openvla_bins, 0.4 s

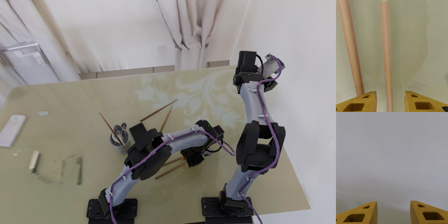R 418 -131 836, 86 -7 50, 37 77 -52, 24. L 86 218 912, -21 60 77, 47 75 -46, 20. Camera 915, -2 -51 -86

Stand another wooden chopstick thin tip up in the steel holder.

128 128 128 128 128 128 68 128 128 128 128 128 128 56
